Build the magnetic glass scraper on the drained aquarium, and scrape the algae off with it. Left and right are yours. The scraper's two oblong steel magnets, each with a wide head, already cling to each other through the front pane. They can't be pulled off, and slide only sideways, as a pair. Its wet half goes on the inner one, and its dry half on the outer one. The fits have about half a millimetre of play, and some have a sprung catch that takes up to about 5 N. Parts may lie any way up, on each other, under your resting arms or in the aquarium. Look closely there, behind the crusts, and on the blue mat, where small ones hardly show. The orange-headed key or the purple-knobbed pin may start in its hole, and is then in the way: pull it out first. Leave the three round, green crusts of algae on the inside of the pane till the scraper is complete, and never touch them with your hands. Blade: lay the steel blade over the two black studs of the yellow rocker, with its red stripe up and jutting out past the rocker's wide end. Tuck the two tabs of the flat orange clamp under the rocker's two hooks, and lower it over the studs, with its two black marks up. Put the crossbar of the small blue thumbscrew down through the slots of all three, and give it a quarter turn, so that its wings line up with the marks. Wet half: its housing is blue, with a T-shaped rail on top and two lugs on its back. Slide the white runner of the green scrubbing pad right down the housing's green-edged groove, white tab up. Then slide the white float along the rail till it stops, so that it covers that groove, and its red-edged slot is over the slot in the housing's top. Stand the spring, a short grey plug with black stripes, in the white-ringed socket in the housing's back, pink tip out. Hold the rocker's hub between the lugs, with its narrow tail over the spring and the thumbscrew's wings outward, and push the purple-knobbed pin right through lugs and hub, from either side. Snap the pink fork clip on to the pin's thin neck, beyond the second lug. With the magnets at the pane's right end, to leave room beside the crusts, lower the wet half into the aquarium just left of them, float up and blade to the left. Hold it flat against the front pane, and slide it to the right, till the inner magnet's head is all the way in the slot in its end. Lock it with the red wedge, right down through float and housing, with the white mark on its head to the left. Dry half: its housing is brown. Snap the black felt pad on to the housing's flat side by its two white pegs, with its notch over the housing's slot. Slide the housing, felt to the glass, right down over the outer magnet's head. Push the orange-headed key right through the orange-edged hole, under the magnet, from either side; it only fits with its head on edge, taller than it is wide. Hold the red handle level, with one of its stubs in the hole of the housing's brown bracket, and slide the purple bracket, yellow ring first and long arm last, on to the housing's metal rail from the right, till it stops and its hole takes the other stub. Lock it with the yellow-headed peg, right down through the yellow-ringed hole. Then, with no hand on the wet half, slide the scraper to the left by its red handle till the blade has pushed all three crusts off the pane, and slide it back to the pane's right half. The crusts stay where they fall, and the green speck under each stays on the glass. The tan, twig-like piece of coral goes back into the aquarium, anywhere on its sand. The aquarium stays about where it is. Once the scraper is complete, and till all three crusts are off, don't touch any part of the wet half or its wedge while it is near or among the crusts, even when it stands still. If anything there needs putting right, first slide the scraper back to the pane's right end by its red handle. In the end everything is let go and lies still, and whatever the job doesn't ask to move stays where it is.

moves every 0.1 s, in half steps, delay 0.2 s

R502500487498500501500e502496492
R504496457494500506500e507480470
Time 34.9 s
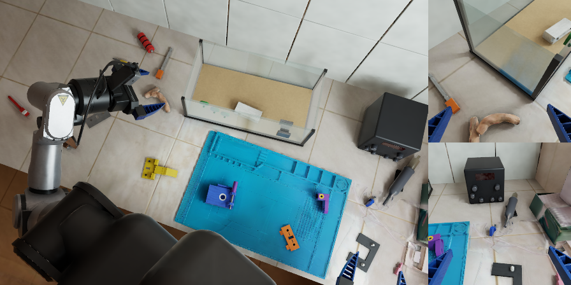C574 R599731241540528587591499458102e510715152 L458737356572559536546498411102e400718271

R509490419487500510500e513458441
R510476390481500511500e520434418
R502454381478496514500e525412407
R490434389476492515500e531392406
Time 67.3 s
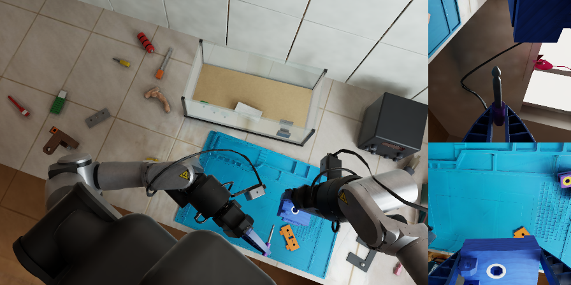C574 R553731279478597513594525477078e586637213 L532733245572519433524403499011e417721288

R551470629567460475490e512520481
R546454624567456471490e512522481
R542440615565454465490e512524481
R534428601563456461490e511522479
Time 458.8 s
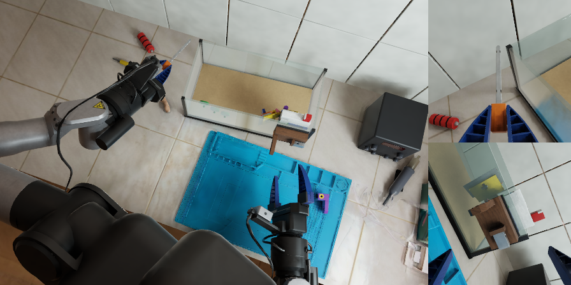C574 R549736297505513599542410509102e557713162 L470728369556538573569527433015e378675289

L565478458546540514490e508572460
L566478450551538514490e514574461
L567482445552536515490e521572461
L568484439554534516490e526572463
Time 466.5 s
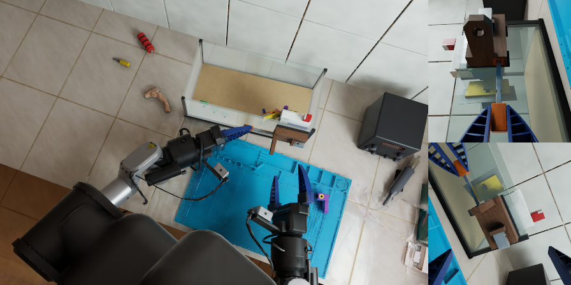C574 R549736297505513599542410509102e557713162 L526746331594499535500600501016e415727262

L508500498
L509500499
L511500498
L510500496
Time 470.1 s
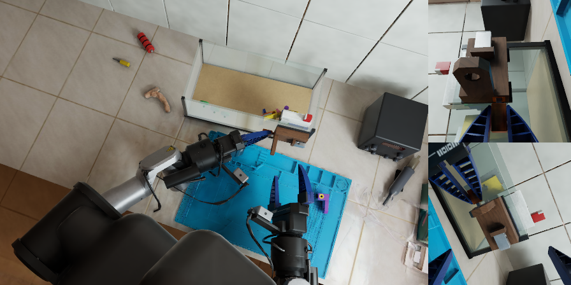C574 R549736297505513599542410509102e557713162 L539746328594499535500600501016e421729266

L512500497
L512500497
L508500498
L500500500
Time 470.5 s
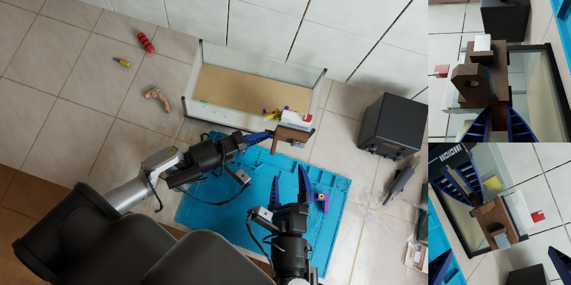C574 R549736297505513599542410509102e557713162 L540746327594500535500600501016e422729266

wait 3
L500500500500500500514
L500500500500500500508
L500500500500500500505
hold
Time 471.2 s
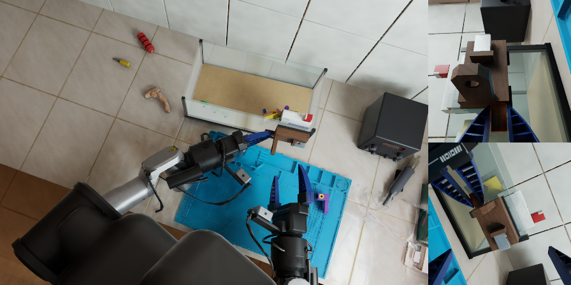C574 R549736297505513599542410509102e557713162 L540746327594499535500600501024e422729266

hold
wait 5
R500500500500500500460
R500500500500500500460
R500500500500500500460
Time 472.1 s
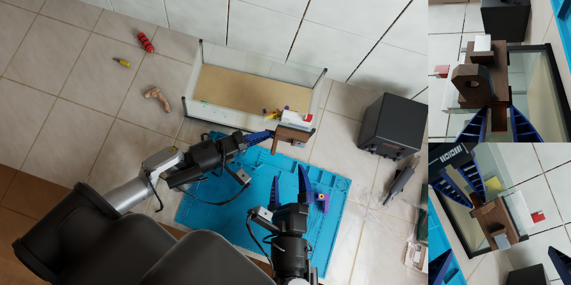C574 R549736297505513599542410509088e557713162 L540746327594499535500600501023e422729266

R500500500500500500479
R500500500500500500492
hold
hold
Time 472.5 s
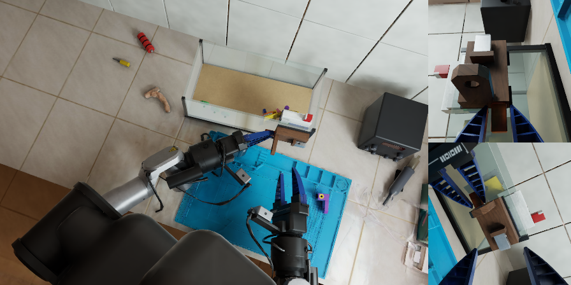C574 R549736297505513599542410509049e557713162 L540746327594499535500600501023e422729266

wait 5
R504498502499500494500e508498505
R517490508500498474500e523490511
R533474515503494447500e545480520
R553460521504492422500e562468525
R566440528508490401500e574454532
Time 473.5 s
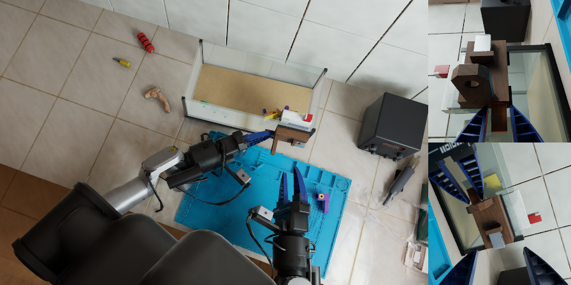C574 R553734299506511599522403510049e562710164 L540746327594499535500600501023e422729266

R574418530513492387500e579440536
R575396531516494377500e579428536
R570378530518496372500e574418537
R561364523522498372500e565410530
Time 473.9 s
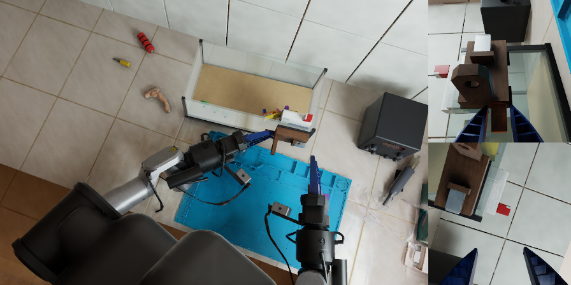C574 R567718304504498600443418501049e576699170 L540746327594499535500600501023e422729266

R547360516524498375500e555406525
R533368508525500384500e542408519
R523378503524500398500e531418512
R514400496521502415500e520430506
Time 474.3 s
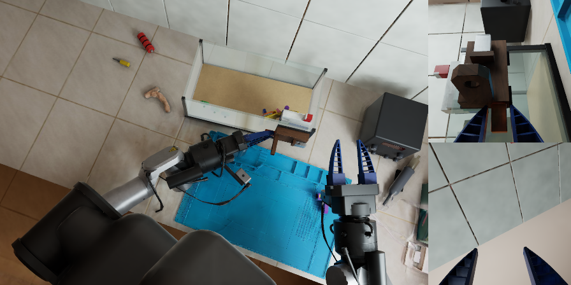C574 R577690307493481598400497492049e588682175 L540746327594499535500600501023e422729266

R509426495516502438500e513448502
R502458496509500464500e505470501
R502484499503500486500e503488501
R503496501
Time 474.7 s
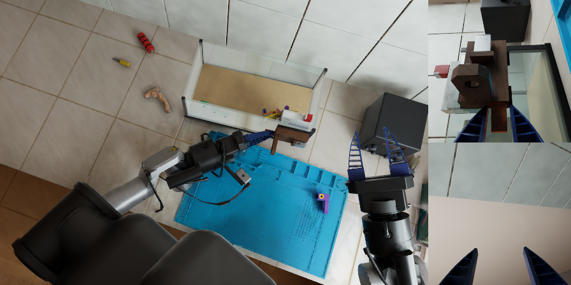C574 R579674306483475596410543495049e591671176 L540746327594499535500600501023e422729266

hold
hold
hold
hold
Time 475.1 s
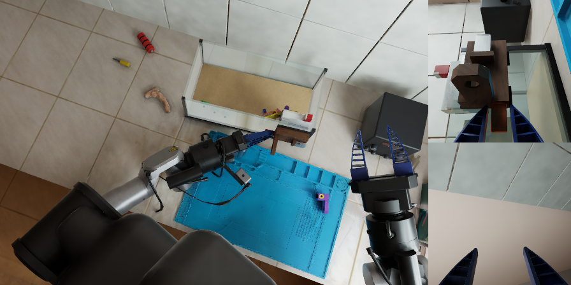C574 R579674307483475595410544495049e592670176 L540746327594499535500600501023e422729266

L491498496
L479498492
L472498489
L470496490
L471496492
L471496492
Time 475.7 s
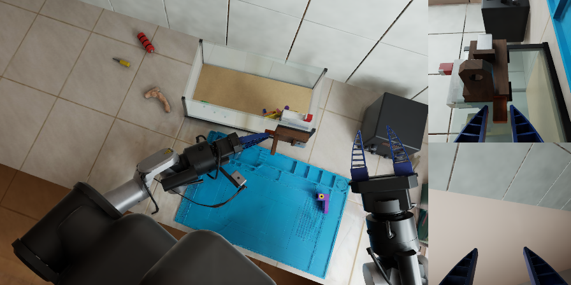C574 R579674307483475595410544495049e592670177 L536746325594500535500600501023e418728264

L481498495
L487454498500500500513
L490410499500500500513
L498388492502502499507
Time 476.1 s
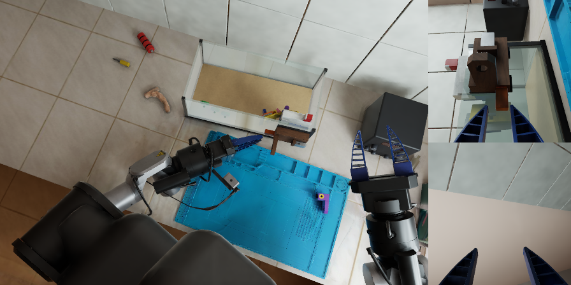C574 R579674307483475595410544495049e592670177 L531742325593500536499600500028e413725265

L502392492
L503388493
L503386493
L505432492
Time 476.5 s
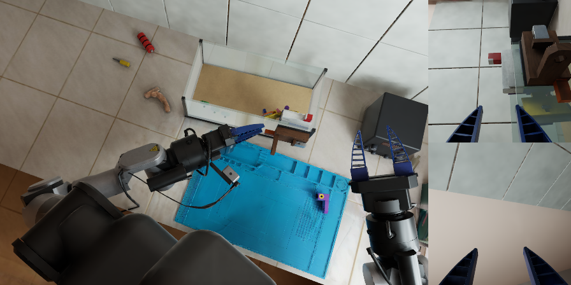C574 R579674307483475595410544495049e592670177 L530720325593500536500600500035e404719276

L505478492
hold
hold
hold
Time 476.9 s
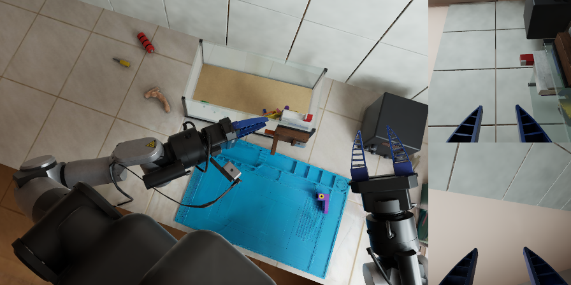C574 R579674307483475595410544495049e592670177 L531711324594500535500600501035e401714285

L503502498497500499500e503502501
L514506492489504497500e510504505
L530510484478506495500e521506515
L544514473467508492500e532508525
L557518463460512492500e540510532
L565524453453514491500e550508535
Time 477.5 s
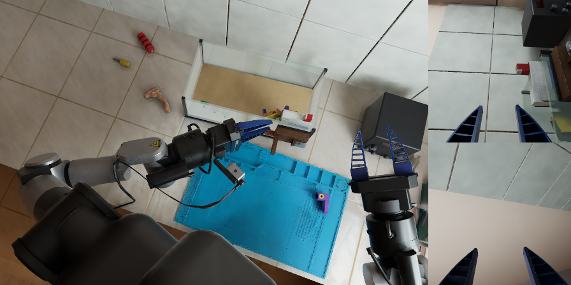C574 R579674307483475595410544495049e592670177 L536714321595502532503599485035e405715288

L572528444446516493500e557506540
L575532435445518498500e562502544
L576536428441518503500e569498547
L574542422441516508500e574492548
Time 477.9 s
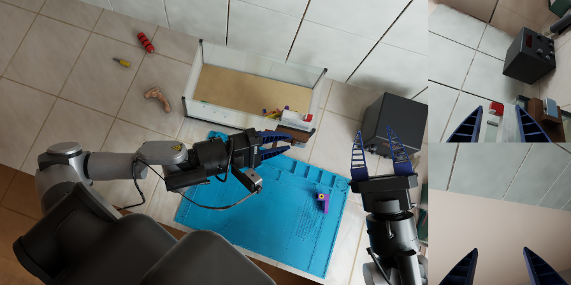C574 R579674307483475595410544495049e592670177 L550720310598508519503585447035e416716296

L567548422445514513500e576486547
L558552422448512518500e577480545
L549556430451510520500e575474543
L540558438458506523500e573468539
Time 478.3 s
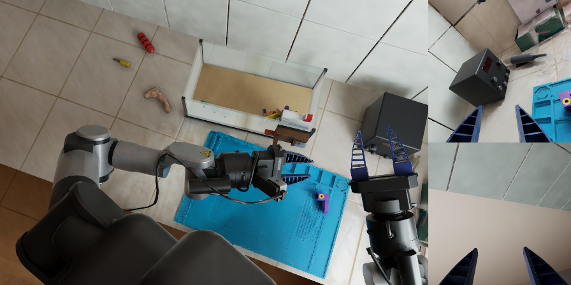C574 R579674307483475595410544495049e592670177 L563731295597523503490553416035e431713305

L529562452465500526500e570464534
L522558463469498526500e566464528
L514554477475496525500e560462525
L509546492480492521500e552464520
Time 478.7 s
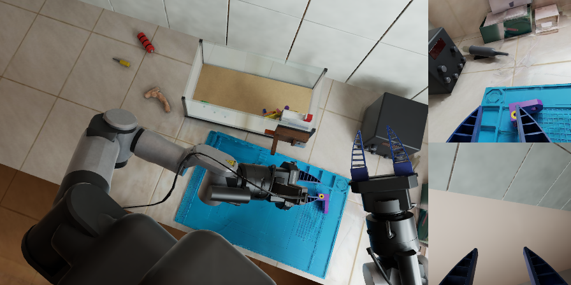C574 R579674307483475595410544495049e592670177 L569745284591540493483523404035e444706312

L506540499488492519500e544468515
L504532502491492515500e537472510
L502522503493494511500e526478508
L502512503497498507500e516488504
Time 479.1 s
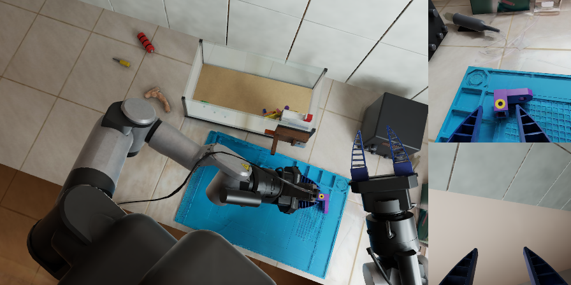C574 R579674307483475595410544495049e592670177 L570754284585552494488508401035e453700316

Le507496500
L502500496
L501500495
L501500495
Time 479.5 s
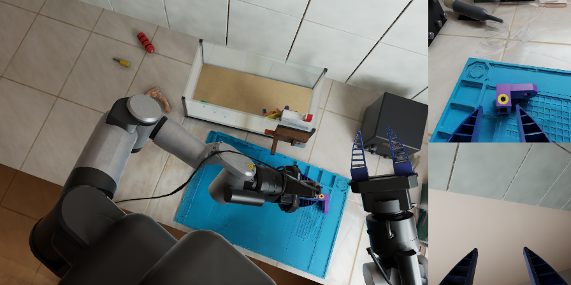C574 R579674307483475595410544495049e592670177 L570755285584554494489507401035e456699316

L501498495
L500498496
L501500497
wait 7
L512518497e509514488
L530550496501498497500e522538468
L532558495e522542463
L514534496e511522479
L503508501
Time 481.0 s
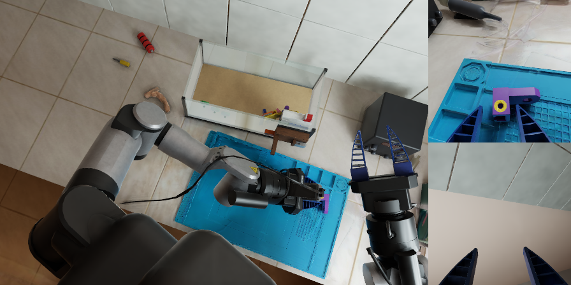C574 R579674307483475595410544495049e592670177 L575763284585553495489507401035e458702313

hold
hold
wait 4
L500500500500500500465
L500502500500500500465
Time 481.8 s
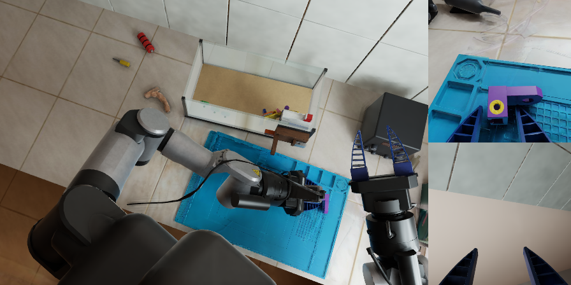C574 R579674307483475595410544495049e592670177 L576764284584553495490507401035e459704311

L500502500500500500479
L500502500500500500484
L497462499500500500484
L496422500500500500484
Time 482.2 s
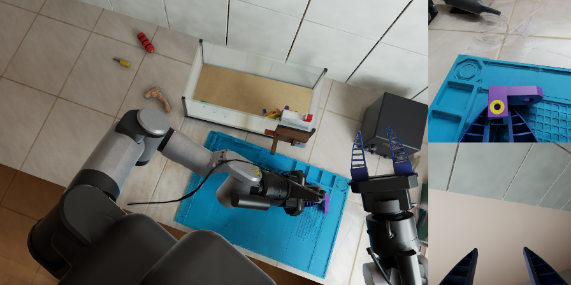C574 R579674307483475595410544495049e592670177 L576764284585553495489507401017e459702312

L485398502
L467396504
L458396504
L457394503
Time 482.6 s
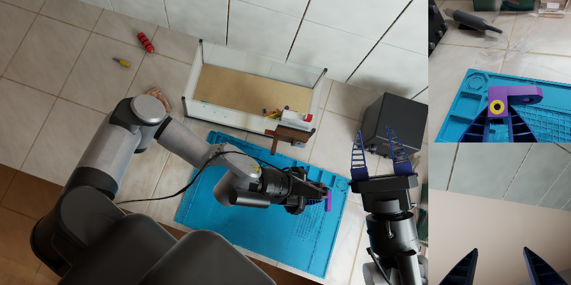C574 R579674307483475595410544495049e592670177 L571746284584554495490507401017e457694318

L476436503
L494478501
hold
hold
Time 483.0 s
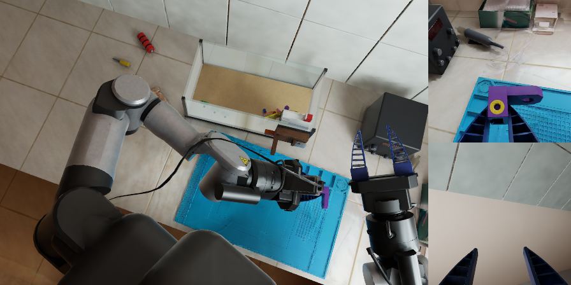C574 R579674307483475595410544495049e592670177 L566733285585553495489507401017e453685324

hold
L498500504499500503490e501492502
L496496509497500507490e504472510
L494488518497502511490e507450515
L493476527497502514490e506432517
L494464532497498514490e505420516
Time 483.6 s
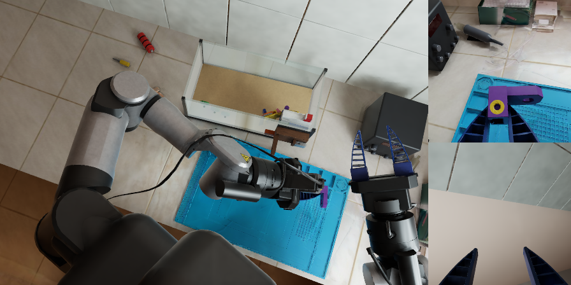C574 R579674307483475595410544495049e592670177 L565732286582557493488504401017e453680325

L495456534496496512490e502418511
L495452531494496509490e499424505
L498456527496496505490e495438503
L499470517499498503490e498462501
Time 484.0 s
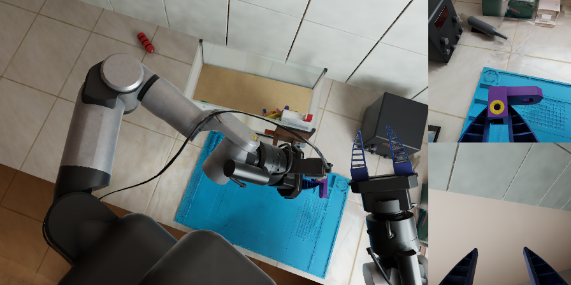C574 R579674307483475595410544495049e592670177 L563724292576564491490498401017e453666327

L500488507e500484500
hold
hold
hold
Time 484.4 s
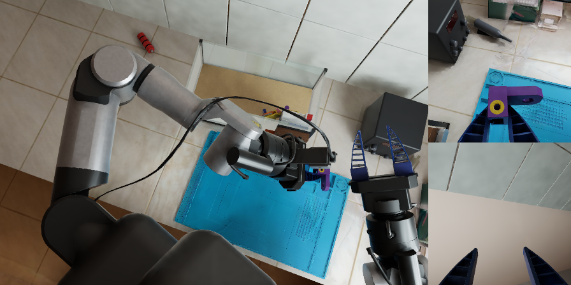C574 R579674307483475595410544495049e592670176 L563721294575565491491497400017e453660327

hold
R502508496500502493500e499502498
R507528489504504476500e499506498
R514558477507506454500e497512499
R513592464508506436500e496518498
R502616450507500428500e496520498
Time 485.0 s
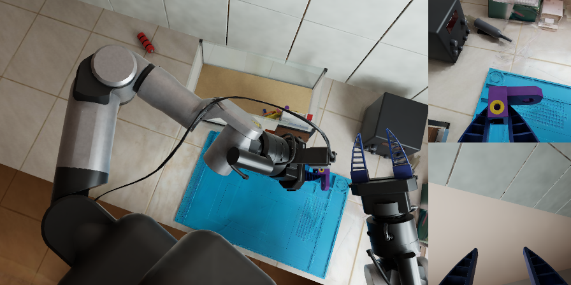C574 R580679304480475595421561499049e591671176 L563721294575565491491497400017e453659327

R486636436503494425500e495520496
R477640425501488429500e495518496
R473632421498482440500e495518496
R475608429496482455500e496514498
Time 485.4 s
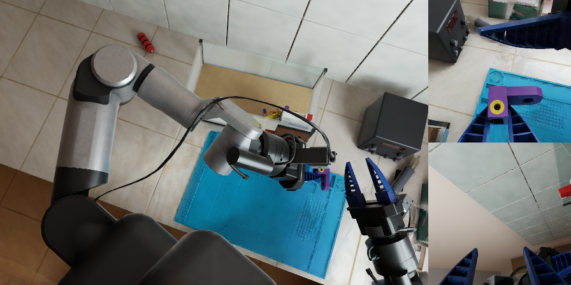C574 R576704291464485592466594501049e591674176 L563721294575565491491497400017e453659327

R483568454496488474500e497510499
R494528483499496491500e498506501
R501506497
hold
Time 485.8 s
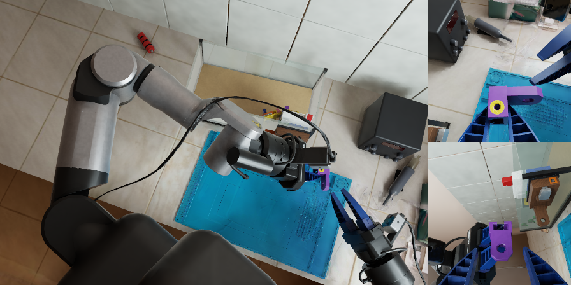C574 R573719281453496588487599498049e590676175 L563721294575565491491497400017e453659327

hold
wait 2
R492500514e500504507
R477498540e502510518
R472496546e501510521
